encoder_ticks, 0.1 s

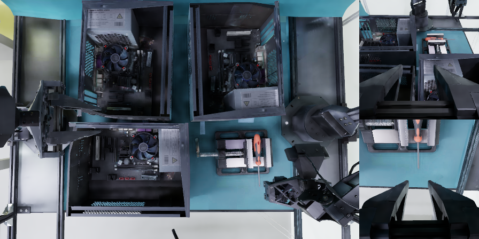R joints 42 -19 27 0 82 130, -168 -277 209, -1 1 -100, 4 -100 -1, 26. L joints 2 -56 47 -5 25 4, 2 187 352, 0 -95 -30, -100 0 1, 41. Camera -19 14 830, 5 -2 -100, -1 -100 2
2526,1830,2356,2043,2979,3527,26,2072,1413,2581,1994,2333,2096,41

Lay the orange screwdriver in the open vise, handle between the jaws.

done
